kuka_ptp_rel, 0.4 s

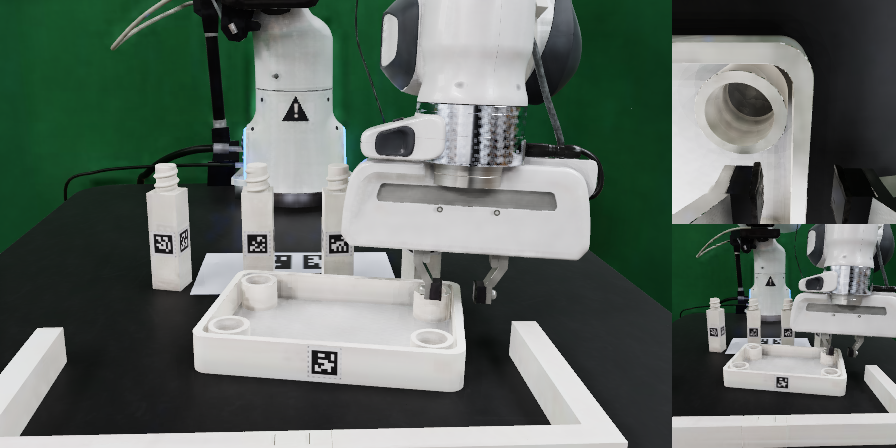R joints 30 29 -13 -139 16 171 63, 476 107 43, 9 -4 -100, 26 97 -1, 27. Camera 1014 -67 261, -95 12 -28, 12 99 1

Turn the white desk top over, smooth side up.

PTP_REL {A1 0.44, A2 -2.59, A3 -1.12, A4 -0.58, A5 -0.65, A6 -2.18, A7 0.04}
GRIP(26.2)
